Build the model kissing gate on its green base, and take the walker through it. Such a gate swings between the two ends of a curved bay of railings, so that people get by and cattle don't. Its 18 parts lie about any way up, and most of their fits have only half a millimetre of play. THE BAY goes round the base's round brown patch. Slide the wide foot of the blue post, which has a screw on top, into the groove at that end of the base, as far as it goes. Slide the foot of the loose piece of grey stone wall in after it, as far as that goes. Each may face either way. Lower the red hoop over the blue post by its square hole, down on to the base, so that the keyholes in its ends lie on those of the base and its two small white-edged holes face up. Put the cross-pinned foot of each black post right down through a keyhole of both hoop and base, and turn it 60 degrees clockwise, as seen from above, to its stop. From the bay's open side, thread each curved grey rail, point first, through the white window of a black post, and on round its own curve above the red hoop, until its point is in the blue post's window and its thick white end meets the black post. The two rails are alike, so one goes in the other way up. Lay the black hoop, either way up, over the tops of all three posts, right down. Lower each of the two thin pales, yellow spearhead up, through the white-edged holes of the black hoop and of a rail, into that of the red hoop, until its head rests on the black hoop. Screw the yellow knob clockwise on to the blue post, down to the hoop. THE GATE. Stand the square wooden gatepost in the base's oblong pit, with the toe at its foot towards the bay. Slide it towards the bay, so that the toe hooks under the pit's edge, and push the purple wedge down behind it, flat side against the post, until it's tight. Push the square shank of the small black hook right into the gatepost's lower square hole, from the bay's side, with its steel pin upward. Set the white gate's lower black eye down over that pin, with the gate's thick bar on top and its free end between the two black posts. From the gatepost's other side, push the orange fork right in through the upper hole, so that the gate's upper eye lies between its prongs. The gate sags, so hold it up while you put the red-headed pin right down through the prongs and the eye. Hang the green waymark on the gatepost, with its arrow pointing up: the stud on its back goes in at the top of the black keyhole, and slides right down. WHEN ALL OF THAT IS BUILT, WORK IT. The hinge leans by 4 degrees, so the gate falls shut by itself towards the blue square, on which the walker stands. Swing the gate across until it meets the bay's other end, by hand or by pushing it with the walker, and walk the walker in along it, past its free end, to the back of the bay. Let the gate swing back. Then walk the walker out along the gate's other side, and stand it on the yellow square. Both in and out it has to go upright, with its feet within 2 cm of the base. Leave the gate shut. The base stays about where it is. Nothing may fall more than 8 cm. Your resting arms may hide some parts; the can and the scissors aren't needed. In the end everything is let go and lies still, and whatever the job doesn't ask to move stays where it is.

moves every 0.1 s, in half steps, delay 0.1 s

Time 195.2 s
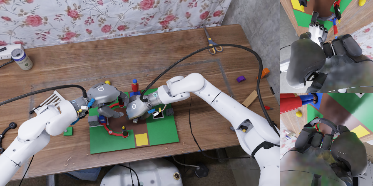C563 R496739341501597525600501491010e593669297 L483702335536593490533498595030e391656238

hold
R498500498500502500508
R497500495498506500500
R498500500498498500500
R503500509498488500500
R501500518498478500500
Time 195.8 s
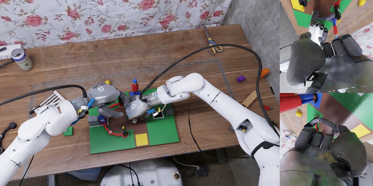C563 R495738341501597524600501492010e591668298 L483702335536593490533498595030e391656238

R498498522498472498500
R498498524498472498500e436434552
R496498524498472498500e433428548
R501498518501478496500
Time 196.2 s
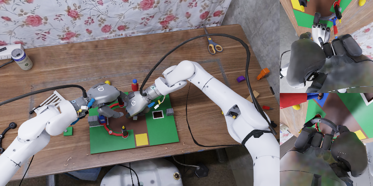C563 R495739345496597522599501512010e581660306 L483702335536593490533498595030e391656238

R500498512500488498500
R501500506
hold
hold
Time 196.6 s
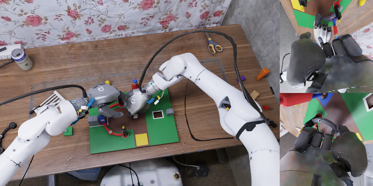C563 R495738347495597522598500520010e574653309 L483702335536593490533498595030e391656238

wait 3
R500500500498496498500
R500500502496494497500
R501500506496490497500
R502502511498484498500
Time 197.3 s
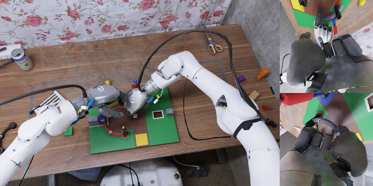C563 R495738347495598521597500523010e570652310 L483702335536593490533498595030e391656238

R501502508500488498500
R501502506500492498500
R502502502e481484503
hold
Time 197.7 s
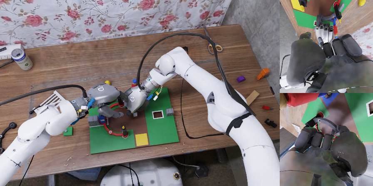C563 R495738349493598520595500530010e562648311 L483702335536593490533498595030e391656238

R506502499
hold
hold
hold
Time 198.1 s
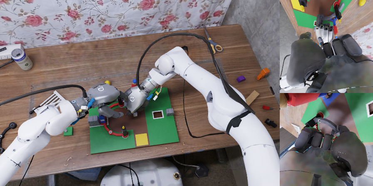C563 R495738349494598520595500531010e561647311 L483702335536593490533498595030e391656238

hold
hold
R502502500500500500519
R500502500500500500519
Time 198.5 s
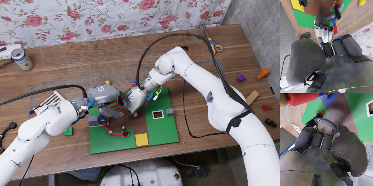C563 R495738349494598520595500531012e561647311 L483702335536593490533498595030e391656238

R500500502500500500509
hold
hold
hold
